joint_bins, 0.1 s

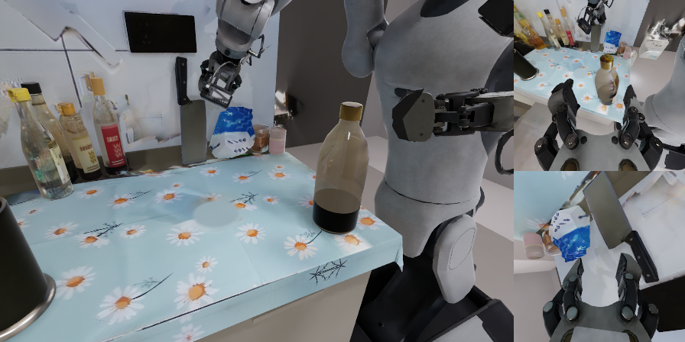R joints 71 -97 -84 -95 35 -23 60, 445 -326 224, 11 -61 -78, 83 -38 41, 62. L joints 91 -48 -117 -135 -10 -42 -65, 293 151 275, 28 -93 -23, -96 -29 0, 83. Camera 651 400 366, -38 -81 -45, -91 41 3

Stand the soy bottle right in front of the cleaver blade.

140 136 130 115 135 147 120 132 128 128 128 128 128 128 128 175
